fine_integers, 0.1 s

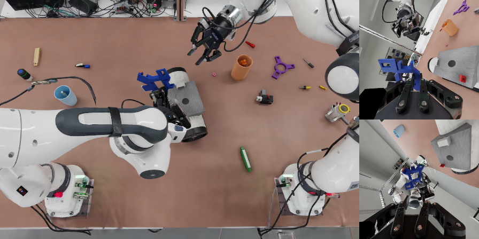R 394 -43 393, -75 64 -15, -42 -63 -65, 39. L 302 76 308, 93 -5 -36, -34 -44 -83, 14. Camera -87 14 1038, 35 0 -94, -1 -100 0
39412,-4270,39253,-18909,-76,12355,3941,30155,7580,30816,-18503,12010,-13194,1363

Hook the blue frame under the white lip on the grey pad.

39356,-4342,39456,-18864,-61,12275,3909,29917,2191,32665,-18252,12266,-16398,0
